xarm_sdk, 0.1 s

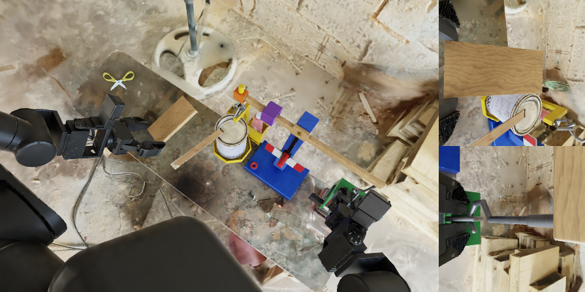R 491 -191 191, 76 -3 -65, -3 -100 1, 12. L 319 370 192, 66 -32 -68, -28 -94 18, 72. Camera 148 18 995, 29 21 -93, 58 -81 0
right.set_servo_cartesian([490.5, -190.9, 190.8, 179.2, -49.5, -1.3])
right.set_gripper_position(125)
left.set_servo_cartesian([319.5, 369.8, 192.1, 165.1, -45.2, -5.7])
left.set_gripper_position(742)

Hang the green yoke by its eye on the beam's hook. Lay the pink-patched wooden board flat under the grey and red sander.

right.set_servo_cartesian([492.2, -190.7, 191.4, 180.0, -50.5, -2.3])
right.set_gripper_position(0)
left.set_servo_cartesian([319.4, 370.1, 192.0, 165.0, -45.2, -5.6])
left.set_gripper_position(319)
